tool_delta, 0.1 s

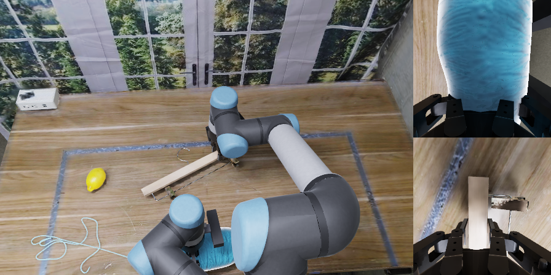R 38 1076 658, -4 100 -1, 52 1 -85, 27. L -43 1045 312, 0 100 -1, 21 -1 -98, 40. Camera 1131, 0 83 56, 100 0 0

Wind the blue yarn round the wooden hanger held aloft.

R504501484503494521473 L499499489501500491460
